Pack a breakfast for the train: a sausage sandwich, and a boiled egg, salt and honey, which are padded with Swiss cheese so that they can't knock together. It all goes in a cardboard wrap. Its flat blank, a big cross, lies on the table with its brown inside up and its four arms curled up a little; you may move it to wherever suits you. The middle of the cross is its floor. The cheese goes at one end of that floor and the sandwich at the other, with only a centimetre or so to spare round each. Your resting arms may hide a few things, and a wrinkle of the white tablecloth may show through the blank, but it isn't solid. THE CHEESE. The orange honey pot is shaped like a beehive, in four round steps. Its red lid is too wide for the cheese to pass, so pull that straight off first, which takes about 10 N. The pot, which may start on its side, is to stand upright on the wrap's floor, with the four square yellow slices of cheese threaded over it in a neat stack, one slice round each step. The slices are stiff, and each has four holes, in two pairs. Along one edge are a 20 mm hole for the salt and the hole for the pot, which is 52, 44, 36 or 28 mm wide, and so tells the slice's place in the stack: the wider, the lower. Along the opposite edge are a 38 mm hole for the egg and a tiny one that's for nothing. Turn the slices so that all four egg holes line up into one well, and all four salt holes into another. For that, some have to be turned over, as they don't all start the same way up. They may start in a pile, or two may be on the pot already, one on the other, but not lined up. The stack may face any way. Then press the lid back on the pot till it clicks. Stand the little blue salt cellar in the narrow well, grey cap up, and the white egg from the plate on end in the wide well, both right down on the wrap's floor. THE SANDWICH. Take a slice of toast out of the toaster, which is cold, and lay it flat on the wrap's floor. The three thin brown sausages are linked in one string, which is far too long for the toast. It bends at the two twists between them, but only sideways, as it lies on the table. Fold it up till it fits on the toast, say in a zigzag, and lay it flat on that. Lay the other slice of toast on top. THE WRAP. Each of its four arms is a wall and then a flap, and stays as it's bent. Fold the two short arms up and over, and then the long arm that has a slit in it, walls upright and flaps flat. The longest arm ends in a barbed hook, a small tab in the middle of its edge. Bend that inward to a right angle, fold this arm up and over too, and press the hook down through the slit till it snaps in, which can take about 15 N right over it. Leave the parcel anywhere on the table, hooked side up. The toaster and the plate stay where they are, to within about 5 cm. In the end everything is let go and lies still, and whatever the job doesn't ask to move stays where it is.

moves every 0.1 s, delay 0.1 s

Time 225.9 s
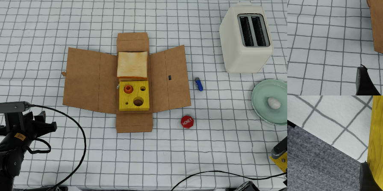C567 R610703270508599487580502559023 L419670307494570571600499509029

R485498527504480496490 L528485504502502485514
R478497551511469489490 L550472505501503473508
R474496567517463485490 L566464505500504463500
R470490578526464483490 L575459501495505456500
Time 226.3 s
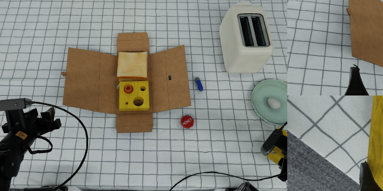C567 R604702280515599495564494577023 L428663308508567574598483505042

R466485581531467484490 L579457497491506453500
R457478578535471490490 L579454489486507453500
R450473573536473495490 L578452483482508454500
R441467564536474501490 L573450473478510455500
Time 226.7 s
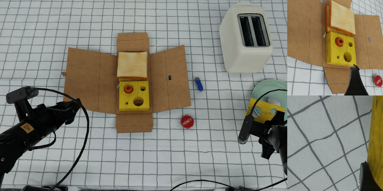C567 R591697308524589539525456586023 L456645306549558565575434502042

R434464557535474504490 L570449466476512456500
R427460545533474509490 L564448457473515459500
R422458535532474513490 L560447451471517461500
R418455522529474516490 L551448444469520465500
